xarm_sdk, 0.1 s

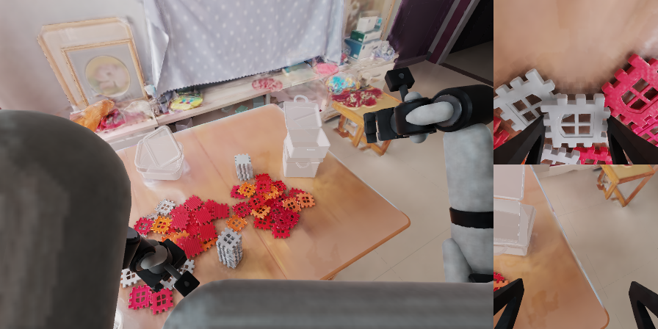R 546 -271 318, 73 -13 -68, 2 -98 21, 89. L 292 268 18, -1 0 -100, -82 57 1, 52. Base. Camera 63 61 681, 69 1 -72, 2 -100 0
right.set_servo_cartesian([545.6, -270.5, 318.3, 162.5, -44.9, 14.0])
right.set_gripper_position(843)
left.set_servo_cartesian([291.6, 268.4, 18.4, 179.7, -0.2, -125.0])
left.set_gripper_position(493)
base.move(0.0, 0.0, 0.0)

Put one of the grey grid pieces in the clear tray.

right.set_servo_cartesian([545.5, -270.3, 318.2, 162.6, -44.9, 14.0])
left.set_servo_cartesian([291.5, 267.4, 19.3, 179.8, -0.3, -125.1])
left.set_gripper_position(434)
base.move(-0.1, -0.1, 0.0)
